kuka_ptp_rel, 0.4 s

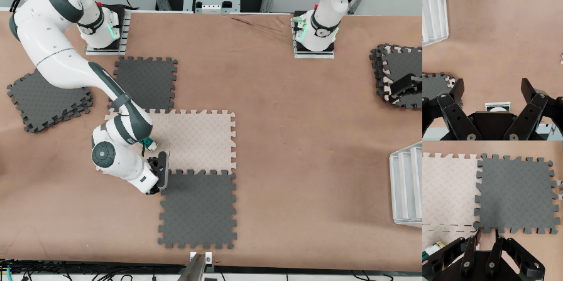R joints 7 58 25 -69 -11 132 -65, 703 -162 60, 2 25 -97, 100 1 2, 41. L joints -12 -1 15 -97 -1 95 6, 549 547 442, -3 -1 -100, -4 -100 1, 88. Camera 872 45 1041, -32 -2 -95, -2 100 -1

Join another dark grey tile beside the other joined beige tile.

R: PTP_REL {A1 -0.02, A2 0.32, A3 0.09, A4 0.24, A5 -0.14, A6 0.01, A7 -0.27}
R: GRIP(41.6)
